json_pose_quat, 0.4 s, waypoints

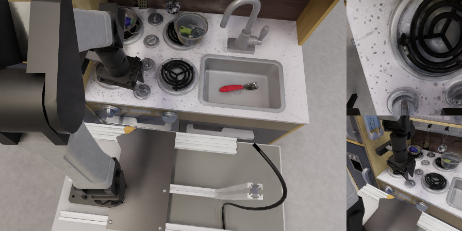R 295 -17 119, 9 1 -100, 98 -17 9, 29. Camera -4 -143 703, 35 3 -94, 10 -100 0
{"arm": {"position": [0.295, -0.017, 0.119], "rotation": [0.025, 0.765, 0.643, 0.037], "gripper": 0.029}}

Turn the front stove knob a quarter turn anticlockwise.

{"arm": {"position": [0.274, -0.036, 0.174], "rotation": [0.034, 0.753, 0.631, 0.184], "gripper": 0.045}}
